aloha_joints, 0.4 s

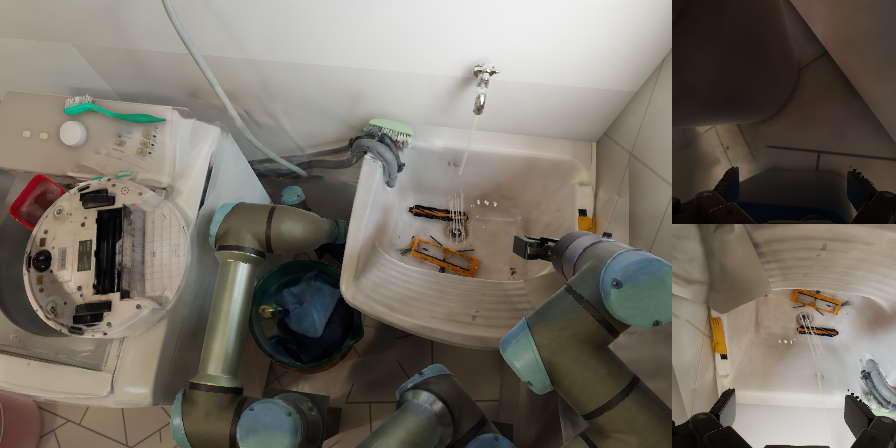R joints 46 -127 111 -95 -71 -40, 370 -260 1148, 47 1 -88, -1 100 1, 88. L joints 91 -2 72 -142 -98 38, 570 323 270, -31 -12 -94, 53 80 -28, 87. Camera 80 -21 1929, 34 15 -93, 14 -98 -11
[1.584, -0.037, 1.248, -2.472, -1.702, 0.668, 1.00, 0.798, -2.223, 1.943, -1.655, -1.237, -0.706, 1.00]

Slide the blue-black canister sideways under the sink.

[1.607, 0.084, 1.118, -2.474, -1.748, 0.789, 1.00, 0.798, -2.223, 1.943, -1.655, -1.237, -0.706, 1.00]
